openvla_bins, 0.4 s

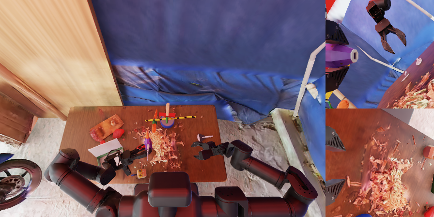R 211 284 1123, -48 30 83, -28 -94 18, 56. L -86 250 1064, 92 -38 10, -25 -37 89, 44. Camera 1268, -1 -44 -90

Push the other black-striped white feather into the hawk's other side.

162 132 149 118 164 125 134 128 128 128 128 128 128 0
